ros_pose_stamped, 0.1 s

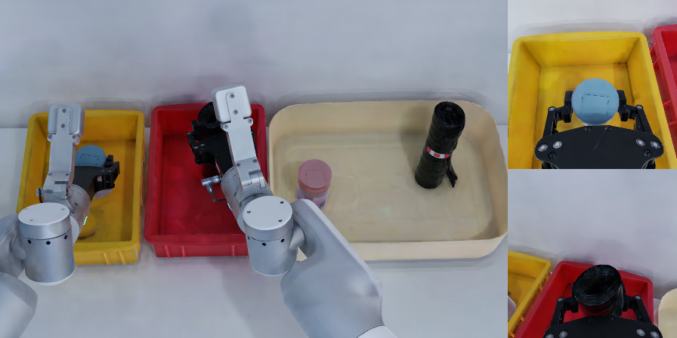R 745 45 133, 89 32 -33, 34 -94 0, 45. L 712 234 76, 82 1 -57, 1 -100 0, 50. Camera 96 -25 1039, 54 1 -84, 2 -100 0
right_pose: {position: {x: 0.7454, y: 0.0455, z: 0.1328}, orientation: {x: -0.805, y: -0.140, z: -0.568, w: 0.101}}
right_gripper: {position: 0.0449}
left_pose: {position: {x: 0.7121, y: 0.2336, z: 0.0762}, orientation: {x: -0.886, y: -0.005, z: -0.463, w: 0.004}}
left_gripper: {position: 0.0502}

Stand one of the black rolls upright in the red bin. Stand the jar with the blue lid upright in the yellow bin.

right_pose: {position: {x: 0.7444, y: 0.0444, z: 0.1279}, orientation: {x: -0.808, y: -0.141, z: -0.564, w: 0.099}}
right_gripper: {position: 0.0699}
left_pose: {position: {x: 0.7110, y: 0.2326, z: 0.0745}, orientation: {x: -0.887, y: -0.006, z: -0.462, w: 0.004}}
left_gripper: {position: 0.0697}
